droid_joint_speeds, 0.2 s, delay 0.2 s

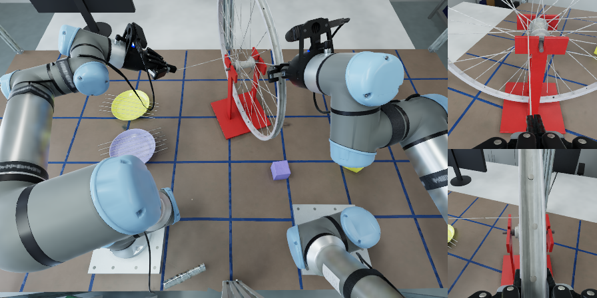R joints 106 -126 118 -135 -87 -3, 358 -116 491, 72 26 -64, 35 -94 0, 24. L joints -67 -77 -115 -78 37 90, 494 203 358, 29 -74 -61, -93 -36 0, 4. Camera -114 24 942, 46 0 -89, 0 -100 0

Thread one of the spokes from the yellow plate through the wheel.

[0.00, 0.00, 0.00, 0.00, 0.00, 0.00, 1.00, -0.15, -0.07, 0.01, 0.25, 0.02, -0.25, 1.00]
